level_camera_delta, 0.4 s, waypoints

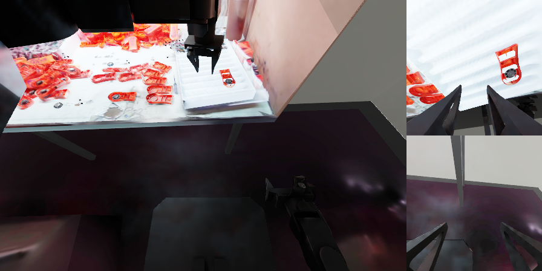R 285 520 105, 7 55 83, 99 -14 1, 99. L 4 282 418, 2 100 -1, 97 -2 -23, 48. Base. Camera 353, -1 87 50, 100 1 0

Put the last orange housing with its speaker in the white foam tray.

R500500500500500500500 L409500483502550501499 B500500501
